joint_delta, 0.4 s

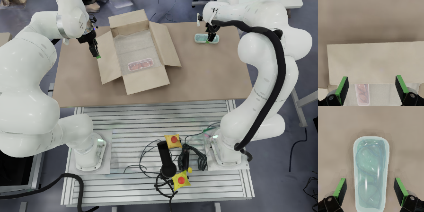R joints 0 24 3 -105 8 131 -84, 645 -342 28, 1 15 -99, 99 -11 0, 86. L joints 15 -19 -25 -133 -11 115 -107, 447 311 177, 0 -1 -100, 97 25 0, 86. Camera -178 -18 964, 35 1 -94, -3 -100 -2

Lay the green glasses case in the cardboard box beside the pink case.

R500505501493501517499460
